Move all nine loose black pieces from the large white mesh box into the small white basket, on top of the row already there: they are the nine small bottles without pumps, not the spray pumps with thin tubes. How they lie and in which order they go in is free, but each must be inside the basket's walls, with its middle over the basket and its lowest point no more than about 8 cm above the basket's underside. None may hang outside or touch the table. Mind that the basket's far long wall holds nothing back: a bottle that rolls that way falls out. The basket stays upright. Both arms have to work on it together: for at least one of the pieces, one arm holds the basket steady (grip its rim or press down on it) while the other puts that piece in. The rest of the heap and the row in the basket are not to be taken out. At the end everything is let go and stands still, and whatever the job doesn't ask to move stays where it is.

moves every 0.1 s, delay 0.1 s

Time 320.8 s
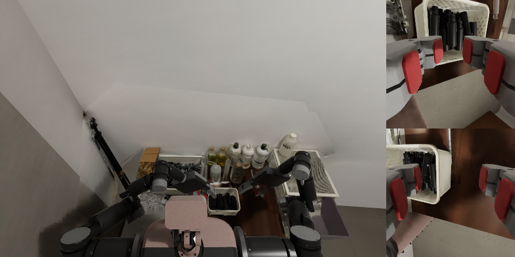C547 R575767372463593504593537499096e625720336 L518763364556583501583444498039e417715345

hold
hold
L500500500500500500506
hold
hold
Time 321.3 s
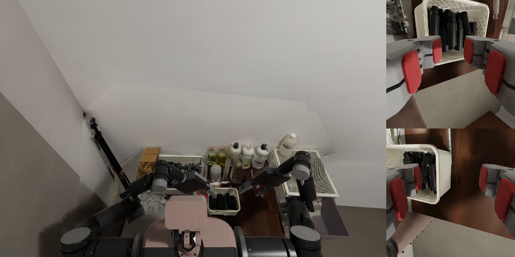C547 R575767372463593504593537499096e625720336 L518763364556583501583444498039e417715345

hold
L500500500500500500507
hold
hold
hold
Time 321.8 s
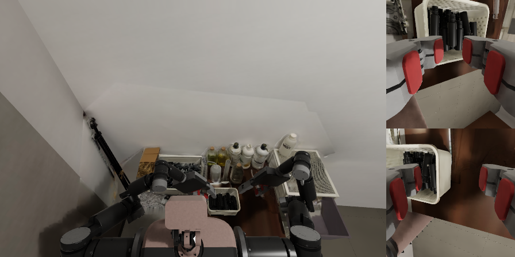C547 R575767372463593504593537499096e625720336 L518763364556583501583444498035e417715345

L500500500500500500506
hold
hold
hold
L500500500500500500506
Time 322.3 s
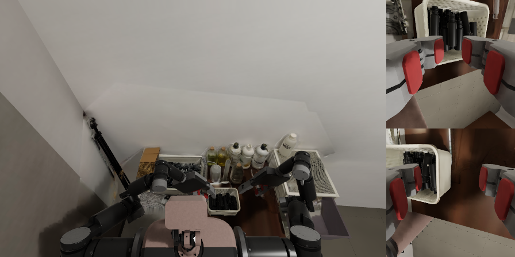C547 R575767372463593504593537499096e625720336 L518763364556583501583444498035e417715345

hold
hold
hold
hold
hold
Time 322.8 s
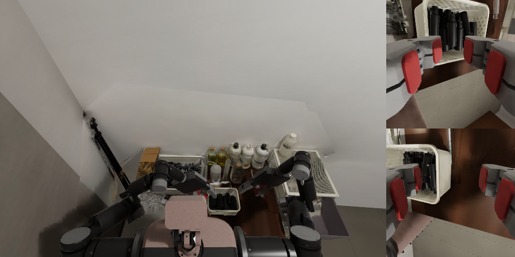C547 R575767372463593504593537499096e625720336 L518763364556583501583444498041e417715345

hold
L500500500500500500506
hold
hold
hold
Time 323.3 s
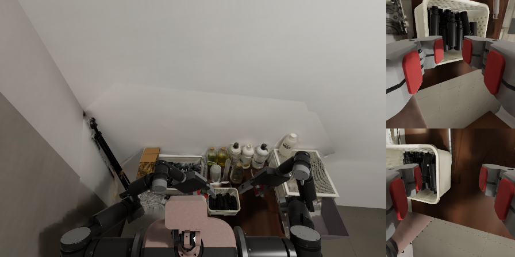C547 R575767372463593504593537499096e625720336 L518763364556583501583444498036e417715345

L500500500500500500507
hold
hold
hold
L500500500500500500506
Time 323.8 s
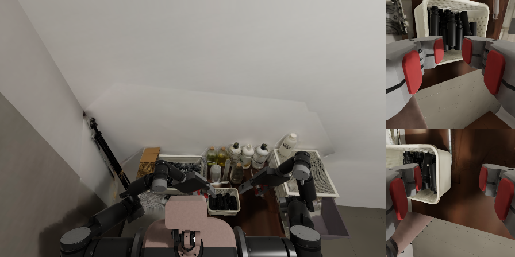C547 R575767372463593504593537499096e625720336 L518763364556583501583444498038e417715345

hold
hold
hold
hold
hold
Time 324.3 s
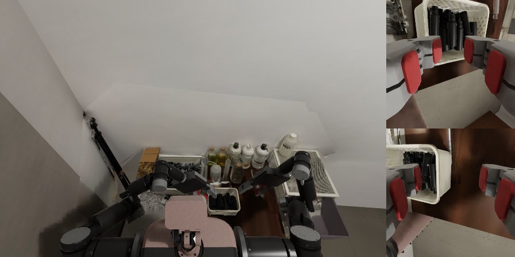C547 R575767372463593504593537499096e625720336 L518763364556583501583444498041e417715345

hold
hold
hold
hold
hold
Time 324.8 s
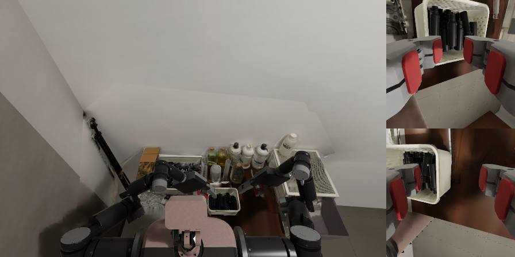C547 R575767372463593504593537499096e625720336 L518763364556583501583444498037e417715345

L500500500500500499505
hold
hold
hold
L500500500500500500506
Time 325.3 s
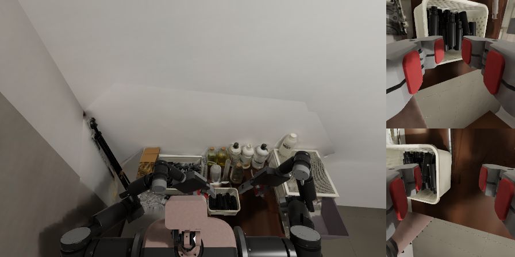C547 R575767372463593504593537499096e625720336 L518762364556583501583444498037e417715345

hold
hold
hold
L500500500500500500507
hold
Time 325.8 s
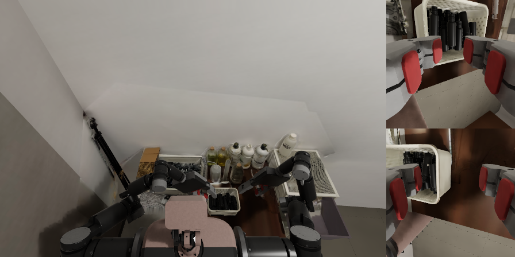C547 R575767372463593504593537499096e625720336 L518763364556583501583444498040e417715345

hold
hold
L500500500500500500506
hold
hold
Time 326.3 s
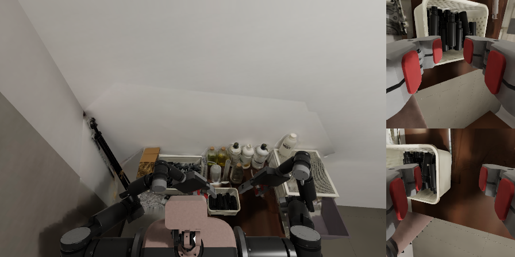C547 R575767372463593504593537499096e625720336 L518763364556583501583444498040e417715345

hold
L500500500500500500505
hold
hold
L500500500500500500505
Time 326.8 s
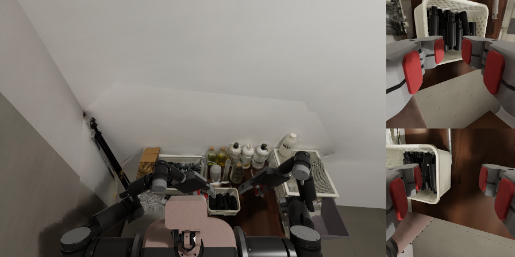C547 R575767372463593504593537499096e625720336 L518763364556583501583444498037e417715345

hold
hold
hold
L500500500500500500507
hold
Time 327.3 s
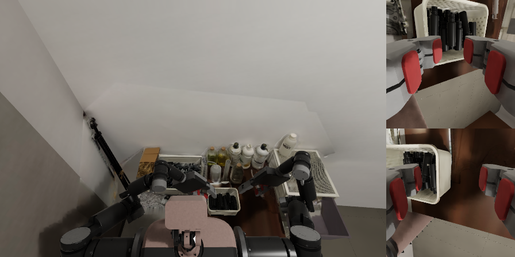C547 R575767372463593504593537499096e625720336 L518763364556583501583444498041e417715345

hold
hold
L500500500500500500506
hold
hold
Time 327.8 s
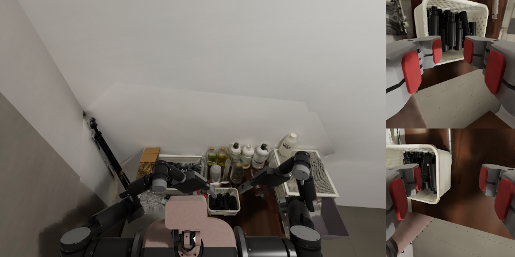C547 R575767372463593504593537499096e625720336 L518763364556583501583444498038e417715345

hold
L500500500500500500505
hold
hold
hold
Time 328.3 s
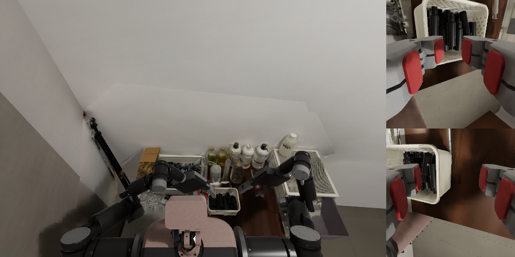C547 R575767372463593504593537499096e625720336 L518763364556583501583444498036e417715345

hold
hold
hold
L500500500500500500506
hold
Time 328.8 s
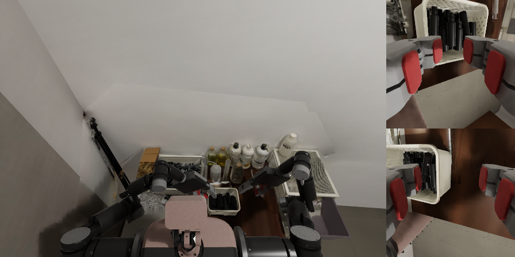C547 R575767372463593504593537499096e625720336 L518763364556583501583444498040e417715345

hold
hold
L500500500500500500506
hold
hold
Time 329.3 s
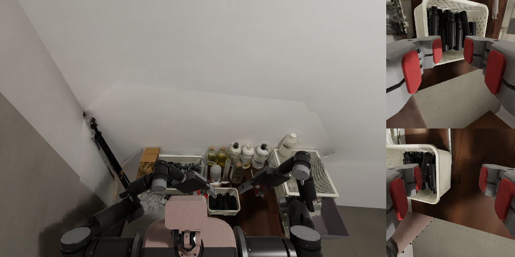C547 R575767372463593504593537499096e625720336 L518763364556583501583444498038e417715345

hold
L500500500500500500507
hold
hold
hold
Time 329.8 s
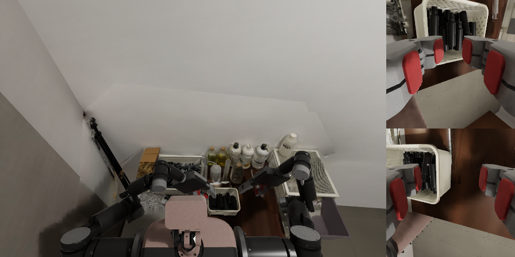C547 R575767372463593504593537499096e625720336 L518763364556583501583444498035e417715345

L500500500500500500506
hold
hold
hold
L500500500500500500506
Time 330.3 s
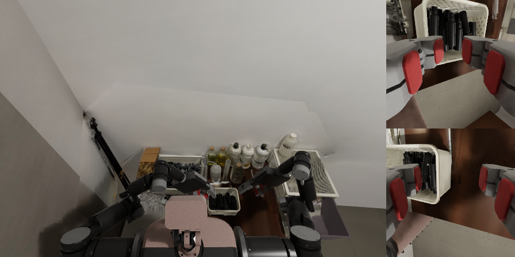C547 R575767372463593504593537499096e625720336 L518763364556583501583444498038e417715345

hold
hold
hold
hold
hold
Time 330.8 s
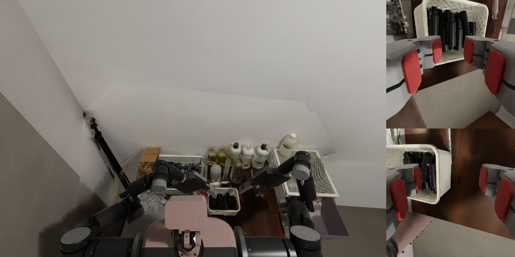C547 R575767372463593504593537499096e625720336 L518763364556583501583444498040e417715345

hold
L500500500500500500505
hold
hold
hold
